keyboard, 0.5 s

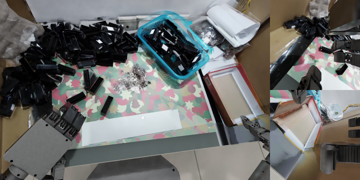R 520 520 143, -9 65 75, -82 38 -42, 124, tips -60 -28 152, -103 -170 146, -78 -190 142, -6 -90 64. L -148 543 78, -16 95 27, 24 -23 94, 47, tips -58 82 129, -65 135 125, -42 160 129, -11 105 33. Camera 655, 12 92 36, 99 -13 0

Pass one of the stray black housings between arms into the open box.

L> a4 f18 w87 k12 q19 l7 z2
